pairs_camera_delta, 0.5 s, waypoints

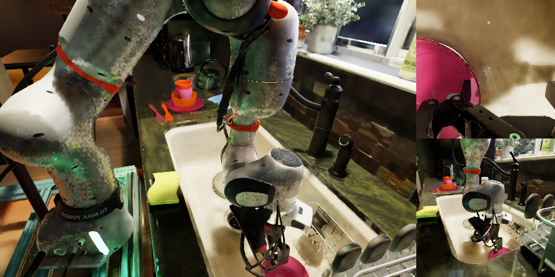R 171 331 692, 0 85 53, -32 -50 80, 88. Camera 454, 0 -85 -52

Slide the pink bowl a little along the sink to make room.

position x=-2 y=+2 z=+5 rotation rx=-0.4 ry=+0.7 rz=+0.3 grip=+1
